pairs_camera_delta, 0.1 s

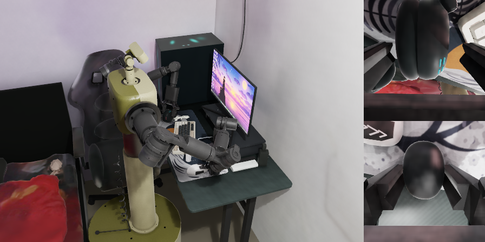R 190 286 1889, 0 83 57, 87 -28 41, 44. L -93 -45 2288, -16 95 26, 77 29 -56, 76. Camera 1320, 0 -83 -56

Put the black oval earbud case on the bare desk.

R: position x=+0 y=-10 z=-9 rotation rx=-0.1 ry=+0.0 rz=+0.0 grip=-44 | L: grip=+2
